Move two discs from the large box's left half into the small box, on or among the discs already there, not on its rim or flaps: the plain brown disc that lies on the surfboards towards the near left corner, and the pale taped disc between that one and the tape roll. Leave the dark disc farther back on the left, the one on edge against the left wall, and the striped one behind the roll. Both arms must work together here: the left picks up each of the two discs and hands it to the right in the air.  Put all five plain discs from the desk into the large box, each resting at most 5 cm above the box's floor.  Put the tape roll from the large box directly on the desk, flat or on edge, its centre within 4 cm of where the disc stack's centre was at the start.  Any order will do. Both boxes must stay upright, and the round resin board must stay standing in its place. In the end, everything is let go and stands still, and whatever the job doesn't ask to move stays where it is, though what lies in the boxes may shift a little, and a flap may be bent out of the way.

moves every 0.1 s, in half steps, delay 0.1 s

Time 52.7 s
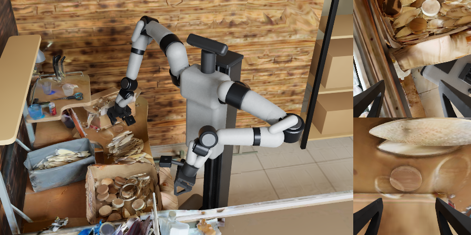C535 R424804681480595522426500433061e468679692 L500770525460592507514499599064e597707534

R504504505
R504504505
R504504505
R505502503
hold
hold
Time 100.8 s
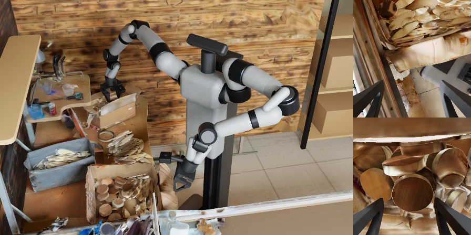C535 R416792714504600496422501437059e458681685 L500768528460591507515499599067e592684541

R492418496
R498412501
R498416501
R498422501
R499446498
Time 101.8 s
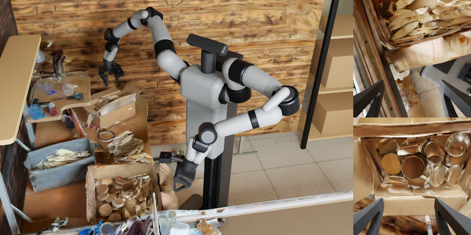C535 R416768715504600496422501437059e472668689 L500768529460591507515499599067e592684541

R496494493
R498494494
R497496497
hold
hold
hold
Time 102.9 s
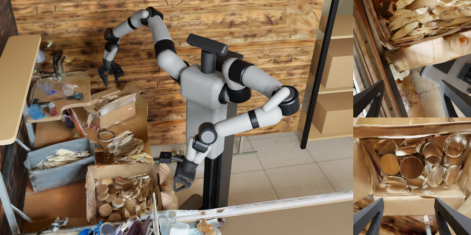C535 R415767714504600496422500437059e472668689 L500768529460591507515499599067e592684541

hold
hold
hold
hold
hold
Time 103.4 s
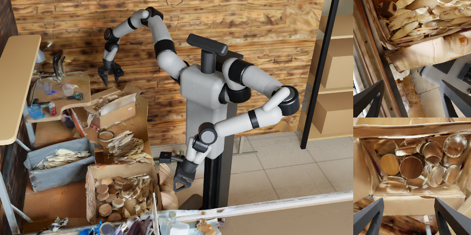C535 R415767714504600496422500437059e472668689 L500768529460591507515499599067e592684541

done
